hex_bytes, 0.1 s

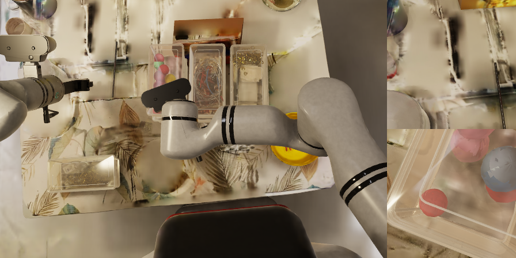R -79 853 115, -2 100 7, 94 0 35, 22. L -338 763 239, 2 93 38, 100 0 -5, 19. Camera 866, -9 98 16, 100 9 0

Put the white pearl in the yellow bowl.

7FF80E7FF7F7802809DA0800800800800800800B1E
